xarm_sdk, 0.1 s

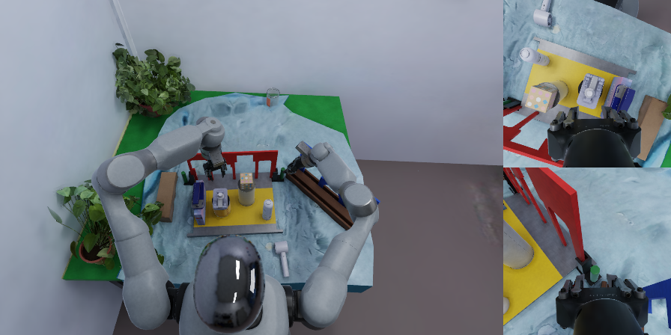R 704 -206 115, 29 41 -86, 81 -58 0, 43. L 525 113 304, -2 -2 -100, -41 91 -1, 44. Camera -132 -40 1397, 55 1 -84, 2 -100 1
right.set_servo_cartesian([704.4, -206.2, 115.4, -179.7, -30.5, 54.3])
right.set_gripper_position(358)
left.set_servo_cartesian([525.2, 113.0, 304.0, -179.3, -1.5, -156.0])
left.set_gripper_position(371)

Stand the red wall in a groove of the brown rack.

right.set_servo_cartesian([702.7, -209.1, 119.5, -180.0, -30.2, 54.4])
right.set_gripper_position(364)
left.set_servo_cartesian([547.3, 114.9, 301.8, -177.6, -4.7, -147.5])
left.set_gripper_position(362)
